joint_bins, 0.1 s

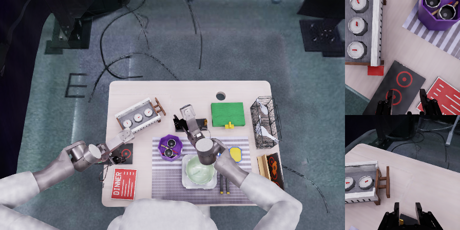R joints 25 35 -61 -92 51 18 -25, 507 -62 102, 75 36 -55, 42 -91 -2, 29. L joints -60 67 97 -115 -58 42 0, 347 189 89, 25 -31 -92, -84 -55 -4, 49. Camera 74 -17 1281, 35 -1 -94, -1 -100 1

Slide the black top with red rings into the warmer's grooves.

128 123 124 135 123 122 131 109 137 141 128 129 117 104 129 146
